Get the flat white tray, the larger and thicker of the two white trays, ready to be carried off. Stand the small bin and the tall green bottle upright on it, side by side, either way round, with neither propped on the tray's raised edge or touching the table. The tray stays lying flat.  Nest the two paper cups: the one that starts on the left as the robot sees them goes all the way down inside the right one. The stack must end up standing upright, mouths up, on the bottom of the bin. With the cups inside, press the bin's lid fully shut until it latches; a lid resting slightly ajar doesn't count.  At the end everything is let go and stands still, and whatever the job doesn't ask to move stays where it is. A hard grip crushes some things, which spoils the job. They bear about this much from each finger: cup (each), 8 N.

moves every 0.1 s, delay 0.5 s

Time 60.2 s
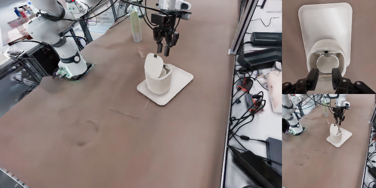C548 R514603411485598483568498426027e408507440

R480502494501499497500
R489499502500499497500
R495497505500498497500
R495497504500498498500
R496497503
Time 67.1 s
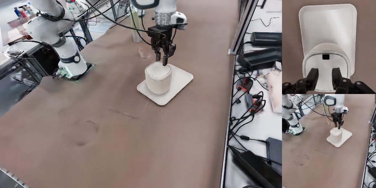C548 R512618409490599492569501428027e408507437

R502500500
R499498511500500499536
R496496522500500498536
R489491545501500498535
R481486563500500499527
R474481577499500499519
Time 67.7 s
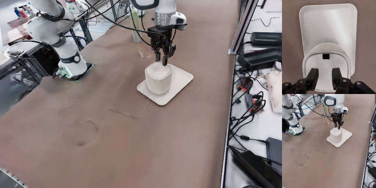C548 R512618409491599493569501428027e408507438

R469478584498501499510
R467478587497502498500
R466478585497502498500
R467479582498502498500
R468480581498502497500
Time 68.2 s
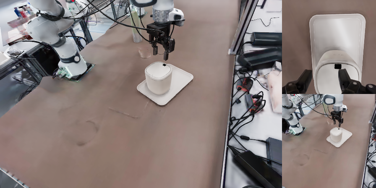C548 R511617425492600497571503430061e404504442

R470480579498502497500
R471480579498503497500
R472479580498503497500
R473478580499502497500
R472478580499502498500
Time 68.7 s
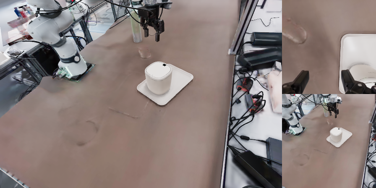C548 R500610460493600498573504432063e393497455

R472478580499502498500
R471479580499503499500
R471480580
R472481581499502500500
R475482583
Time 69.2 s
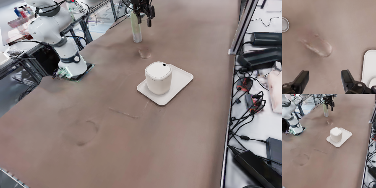C548 R491603494496600499574502433063e384494465

R477486583500502500500
R480491582
R486498568499502500500
R492502555
R500503533
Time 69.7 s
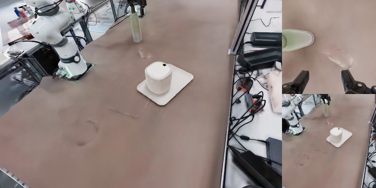C548 R480598526499600499575500434063e380494470

R506501517
R509499506
R509497501
R507496500498502500500
R506496499498502499500
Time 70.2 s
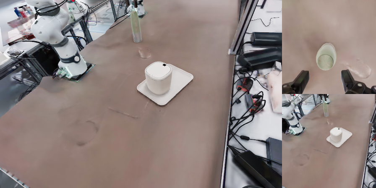C548 R471597552500600501575501434063e384495472

R505496500
R503498501
hold
hold
hold
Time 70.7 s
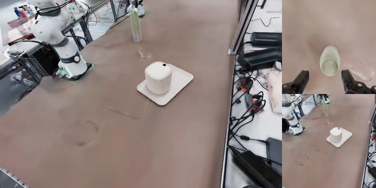C548 R472597553499600501575501434063e388496472

hold
hold
hold
hold
R500508497
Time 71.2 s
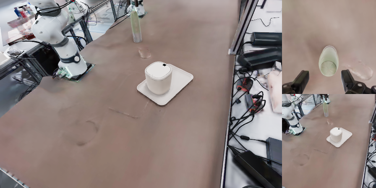C548 R473597554499600500574501433063e389496472

R501516494
R501526493
R502534494
R502535498
R501533500
R500528502
R500523502
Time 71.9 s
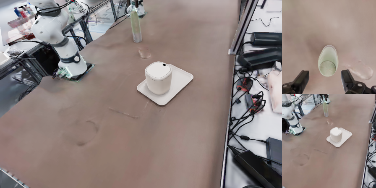C548 R473599552499600499574501433063e390496472

R500515502
R501509501
R501505501
R501503500
R500503500
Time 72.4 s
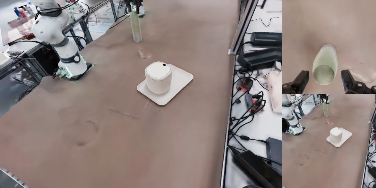C548 R473609551498600499574501433063e394498472

R499502498
R499500498499501499460
R500499497499501500460
R500498498499500500460
R500498498499500500460
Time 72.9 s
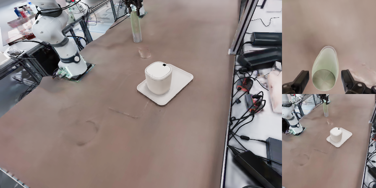C548 R473612552499600500574501433063e395498471

R500498498499500500460
R500498498499500500460
R500498498499500500460
R500498498
R499498498
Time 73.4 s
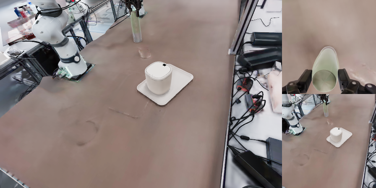C548 R473612552499600500574501432051e395498471

R499498498
R499498499
R499492499
R500485500
R500473501
R500463503
R499461505
R497463506503499502490
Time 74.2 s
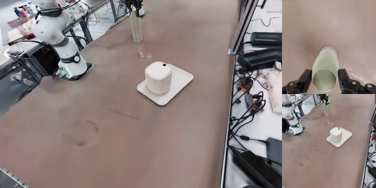C548 R473612551499600499574500432051e394498472

R495476507504498503490
R495487507504498503490
R495496507504497504490
R496500507504497504490
R496500507504497504490
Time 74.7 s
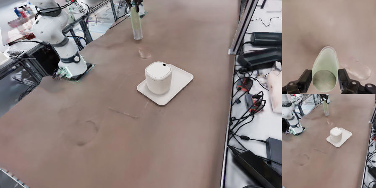C548 R475601550502600496572496431051e390496472

R496500507504497504490
R498500506503498503490
R499500504502499502490
R500500503
R500500503
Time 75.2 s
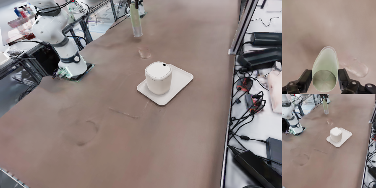C548 R474598550502600497572496431051e388496472

R501500502
R501501502
R501501502
R500502502
hold
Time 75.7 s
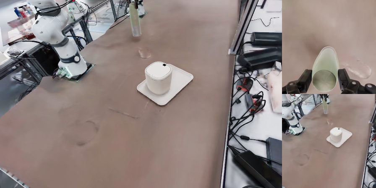C548 R473598551500600499573500432051e388496472

hold
hold
hold
hold
hold
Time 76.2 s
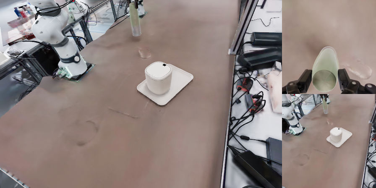C548 R473598552499600500574500432051e388496472

R505499489
R510499478
R520499456
R527498437
R532497421
R532495412
R530495409
R528495411
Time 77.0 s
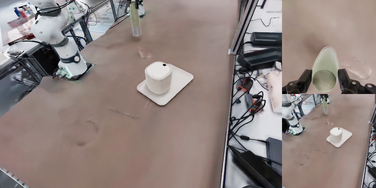C548 R476598548499600500574501432051e389496471

R527496413
R526497415
R527497416
R530496416
R533496417
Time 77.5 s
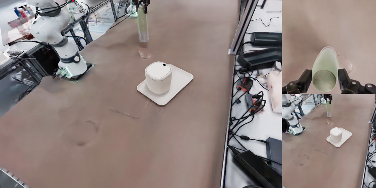C548 R492598518498600501574502432051e389495466

R536497418
R539501418500498500490
R541503418
R542506417
R543507417
